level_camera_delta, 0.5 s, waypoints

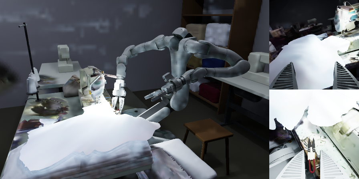R -136 687 1410, -10 88 -47, -98 -1 19, 44. L 95 503 1201, -87 36 -34, -25 26 93, 119. Camera 705, 0 34 94, 100 0 0

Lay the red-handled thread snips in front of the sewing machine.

R500499500500500500466
